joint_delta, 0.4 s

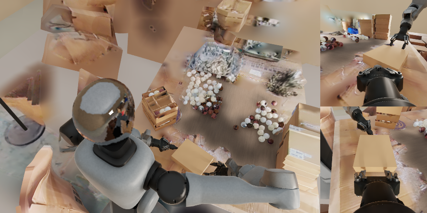R joints -144 -31 49 90 54 23 -28, 359 -273 28, 10 65 -75, 99 -15 0, 71. L joints 71 -56 9 -97 -21 4 21, 384 -57 28, 44 -83 -34, -87 -48 6, 0. Camera -228 -316 1273, 53 33 -78, 53 -85 0

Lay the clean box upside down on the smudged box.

R590534480554499458462499 L506524483428479550495500
